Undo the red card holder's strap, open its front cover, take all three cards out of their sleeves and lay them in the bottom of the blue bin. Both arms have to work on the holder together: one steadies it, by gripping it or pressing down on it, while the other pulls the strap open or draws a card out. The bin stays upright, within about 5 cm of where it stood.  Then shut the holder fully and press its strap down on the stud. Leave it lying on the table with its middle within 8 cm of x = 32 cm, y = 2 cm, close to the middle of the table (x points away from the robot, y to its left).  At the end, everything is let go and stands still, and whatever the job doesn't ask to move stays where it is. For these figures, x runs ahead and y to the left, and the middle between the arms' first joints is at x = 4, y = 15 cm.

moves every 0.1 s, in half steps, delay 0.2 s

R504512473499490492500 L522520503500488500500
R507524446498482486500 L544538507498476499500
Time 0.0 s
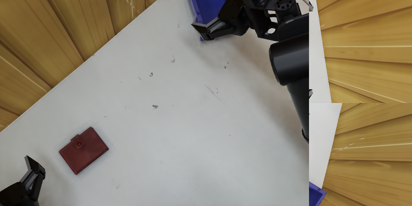C579 R517695344431559542552501585107e591691257 L417692253454555570584500555107e482693157

R508526447499482484500 L560542513499480494500
R508528444497480483500 L557540513501478496500
R510528438498478482500 L557544513500474497500e563500493
R508526444499480484500 L558546514499480494500e544498487
R508526444496480485500 L555548509498480496500
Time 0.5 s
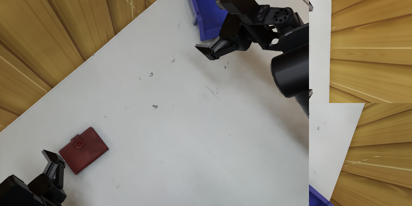C579 R519700332433568530539497592107e599689257 L425700254440555558570500572107e496695160

R510528438497478483500 L556548510498474496500
R509526445499482484500 L558548512496478495500e520498489
R508526444499480484500 L554548511498480496500
R508526440497478483500 L554552511500476497500
R509526443497480483500 L554552511498480496500e502500501
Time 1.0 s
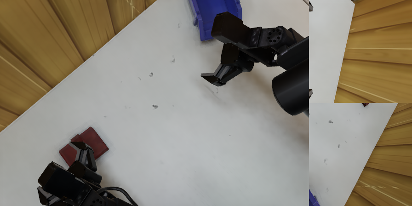C579 R521708316440578516519494598107e610684258 L439712256429557541550499587107e505694158

R508524444499482484500 L550556513497484498500e492502504
R507526441499480484500 L542558510498484499500
R507526441496478485500 L544562511497484498500
R508526444496480485500 L540562506497484498500e484502518
R508522447499482484500e504490515 L535562510498486499500e478504521
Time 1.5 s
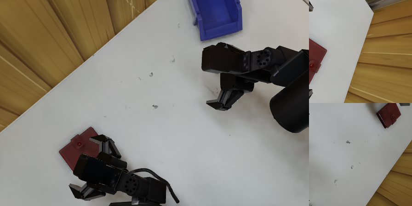C579 R523714303449586506503495600107e616679262 L449724258424559527534499594107e507694159

R506518453499482487500e501494513 L529556508498488499500
R502516460497486490500 L524542507498492499500
R503514468499488492500 L514520505e477502511
R502510470499488492500 L505506503e470502504
R504510473500490493500 L498498503
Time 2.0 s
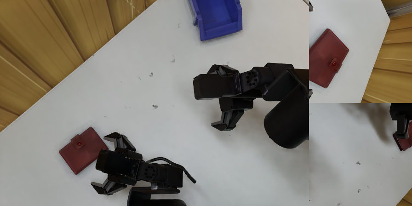C579 R525719291459591497487498599107e617677267 L457738259423561517522500598107e504694164

R501506481501492496500e496502499
R502506484498494496500e493506495
R500508483498496496500 Le480502501
R499506487500496497500 Le476502500
R501506488500494497500 L498498503
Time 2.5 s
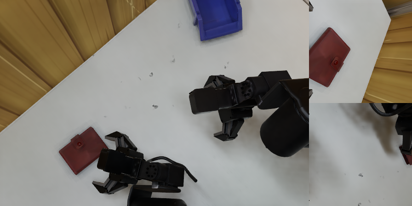C579 R525722286464593493481499598107e617676269 L457738259423561517522500598107e501695164

R501506488501494496500
R501504491
R501502496e496508488
Re499510484
R501504496
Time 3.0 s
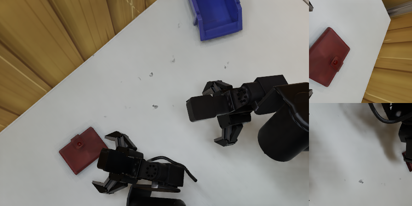C579 R526722284467594493477499597107e616676270 L457737259422561518523500597107e499695164

hold
hold
hold
hold
hold
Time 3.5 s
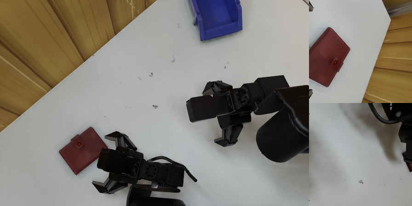C579 R526723283467594492477500597107e616677269 L457737259422561518522500597107e498695164

hold
L482502477500500500460
L465502456502500501460
L461504448500498503460
L466506451500498500460
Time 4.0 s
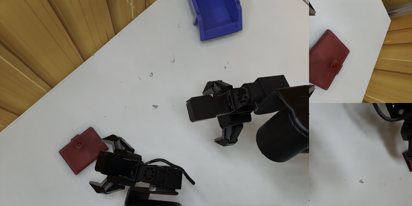C579 R526723283467594492477500597107e616677269 L454738257422560518523500597089e497695162

L474514467500500500460
L481520479500500500460
L493530490500500500461
L496536495500500500474
L495524504498500499491
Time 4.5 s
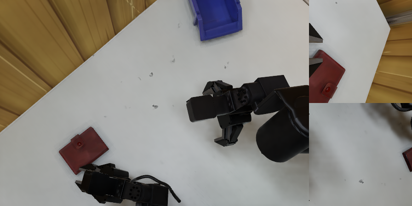C579 R526723283467594492477500597107e616677269 L448741248422560518522500598018e494694154

L492508511
L481498516
L477498515
L473498518e472500515
L473502518e471500516
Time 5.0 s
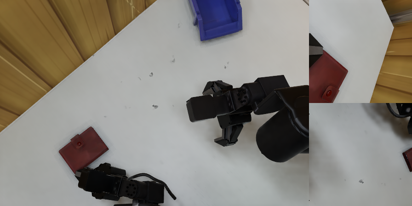C579 R526723283467594492477500597107e616677269 L445745250422560518522500598000e492695157

L473500518
L477502518
L477502518
L478502521
L479500522
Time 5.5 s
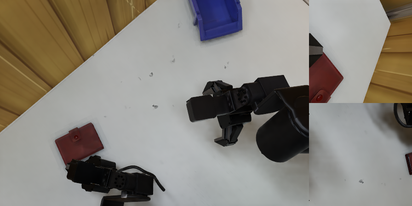C579 R526723283467594492477500597107e616677269 L438745255422560517522500598000e487694162

L483500524e475496524
L484500526e473496525
L483498527
L485498528
L486498530
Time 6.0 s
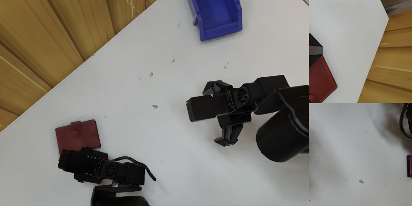C579 R526723283467594492477500597107e616677269 L434745260422560517522501598000e483694167

L488498528
L489500529
L492500531e479492529
L492498531e476490530
L492476514
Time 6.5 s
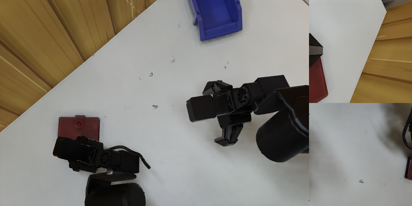C579 R526723283467594492477500597107e616677269 L431745266422561517522500598000e482693173

L497456498
L524452507502500501540
L548458522502500501540
L570480530501502498540
L569494524501502498540
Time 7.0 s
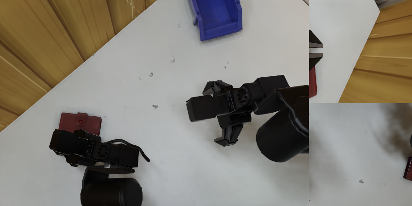C579 R526723283467594492477500597107e616677269 L432738269422560516521501598018e479692175

L562502517500502500540
L539504508500502500528
L531504508500500500538
L531502508500500500529
L535502510501502498519
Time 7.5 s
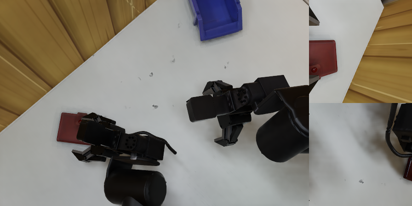C579 R526723283467594492477500597107e616677269 L446736274422560517522500598087e485692179

L525502506500500500505
L521500505e500498510
L521500505e497498508
L515498506
L514500505
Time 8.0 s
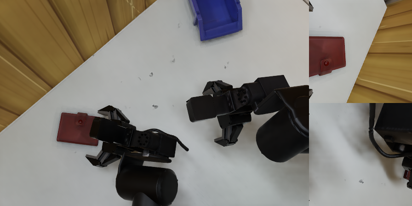C579 R526723283467594492477500597107e616677269 L453736276422560517522500598106e488692181

L515500506
L514500505
L508500503
hold
hold
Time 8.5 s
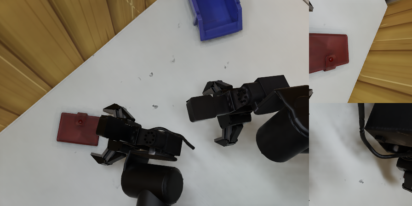C579 R526723283467594492477500597107e616677269 L455736276422560518522500598106e488692184

hold
L495516504501492498492
L488528506500486497492
L485526511499488502493
L486516512500492503500
L489512509499494502500
L493510507
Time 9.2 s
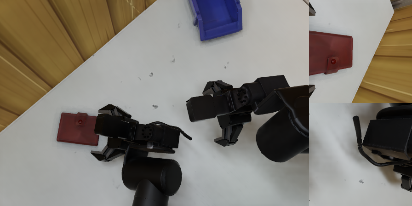C579 R526723283467594492477500597107e616677269 L453742277422561510512500599099e484689190

L494510505
L495510504
L495510504
L495512504
L497506505
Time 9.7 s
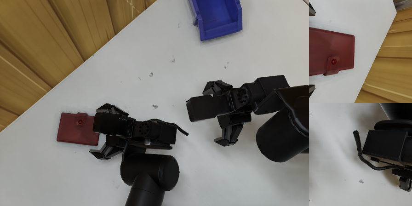C579 R526723283467594492477500597107e616677269 L452745278421561508511500599099e480686195

L499498504500502503466
L500498503502502501466
L499498502500500500475
L499498502500500500487
L499498502500500500487
